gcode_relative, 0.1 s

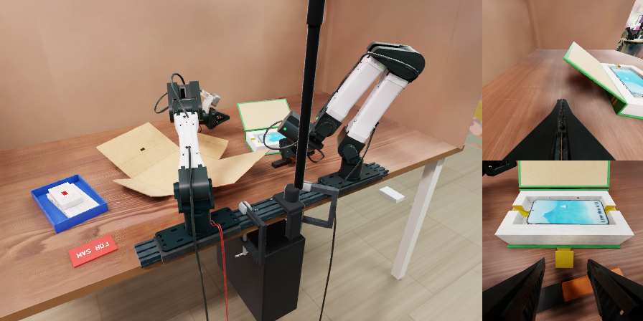R 217 -179 30, 79 -18 -59, -22 -98 1, 56. L 527 -89 61, -3 -98 -18, -100 3 0, 0. Camera -592 453 565, 76 -42 -49, -48 -88 0

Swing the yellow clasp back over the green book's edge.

T1 G91 G1 X0.3 Y0.1 Z0.6 A0.0 B0.0 C0.0 S55.6
T2 G91 G1 X-1.0 Y-10.6 Z2.1 A-0.1 B-0.2 C0.2 S0.0
